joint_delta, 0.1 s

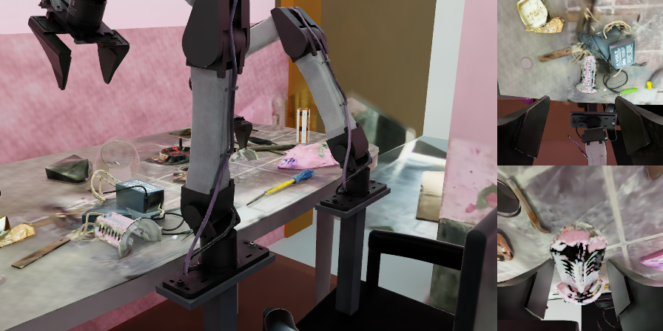R joints 2 119 94 -65 0 23, 364 -199 53, 0 1 -100, -35 -93 -1, 70. L joints 12 85 110 -86 5 10, 274 281 309, 49 2 -87, 1 -100 -2, 87. Camera -558 813 443, 62 -73 -30, -76 -65 0

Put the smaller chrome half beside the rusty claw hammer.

R472552574470500414459
